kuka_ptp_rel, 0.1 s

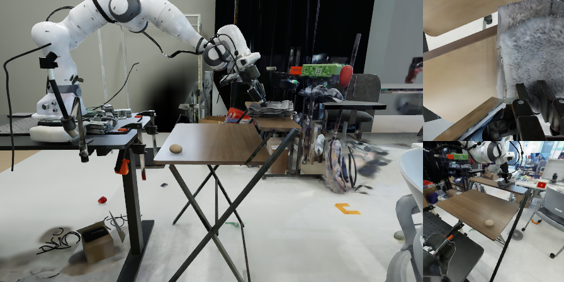R joints 4 61 -13 -67 5 155 18, 871 -93 181, 45 -15 -88, 38 93 3, 16. Camera 697 -1203 357, -4 96 -28, 100 4 0

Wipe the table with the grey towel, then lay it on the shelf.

PTP_REL {A1 0.02, A2 -0.04, A3 0.01, A4 -0.03, A5 0.03, A6 -0.05, A7 0.06}
GRIP(0.0)
